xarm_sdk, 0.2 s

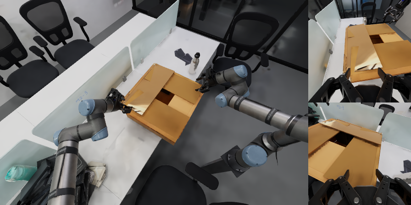R 567 -470 261, 52 43 -74, 75 -65 14, 87. L 646 43 310, 21 -61 -76, -94 -33 1, 87. Camera 172 115 1107, 43 -25 -87, -50 -87 0
right.set_servo_cartesian([566.5, -469.6, 261.1, 168.9, -41.3, 56.5])
right.set_gripper_position(846)
left.set_servo_cartesian([645.7, 43.0, 310.3, 179.5, -40.1, -70.2])
left.set_gripper_position(848)

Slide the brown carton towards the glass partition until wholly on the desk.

right.set_servo_cartesian([558.9, -463.7, 260.2, 169.3, -41.3, 56.1])
right.set_gripper_position(850)
left.set_servo_cartesian([645.6, 43.3, 310.2, 179.6, -40.1, -70.3])
left.set_gripper_position(849)
